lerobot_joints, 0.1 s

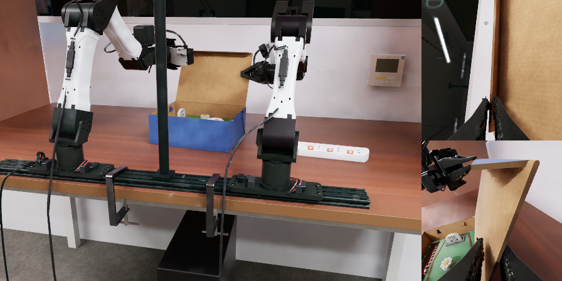R joints -3 123 86 5 -77 -17, 499 -117 200, 25 96 -11, 93 -27 -24, 13. L joints -9 109 66 48 32 89, 525 83 270, 76 -64 6, 7 -2 -100, 4. Camera -749 -257 367, 93 19 -31, 20 -98 1
{"right_j1.pos": -3.4, "right_j2.pos": 122.5, "right_j3.pos": 86.4, "right_j4.pos": 4.7, "right_j5.pos": -77.3, "right_j6.pos": -16.5, "right_grip.pos": 15, "left_j1.pos": -9.0, "left_j2.pos": 109.4, "left_j3.pos": 66.0, "left_j4.pos": 47.6, "left_j5.pos": 31.8, "left_j6.pos": 89.2, "left_grip.pos": 4}

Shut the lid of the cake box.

{"right_j1.pos": -3.4, "right_j2.pos": 122.5, "right_j3.pos": 86.4, "right_j4.pos": 4.7, "right_j5.pos": -77.3, "right_j6.pos": -16.5, "right_grip.pos": 13, "left_j1.pos": -9.3, "left_j2.pos": 113.8, "left_j3.pos": 64.9, "left_j4.pos": 59.5, "left_j5.pos": 30.7, "left_j6.pos": 91.0, "left_grip.pos": 0}
